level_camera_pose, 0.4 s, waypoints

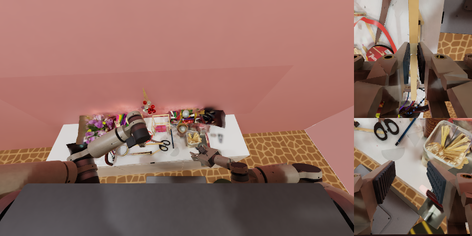R 109 714 214, -37 82 44, 76 0 65, 40. L -201 719 259, -10 100 -1, 7 0 -100, 8. Base. Head 0 58. Camera 878, 0 85 53, 100 0 0
R527678304463582544576500565040 L450680315490600499507500400008 B500500500 E500500

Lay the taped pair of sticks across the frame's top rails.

L450680315490599499507500400003 B501481479
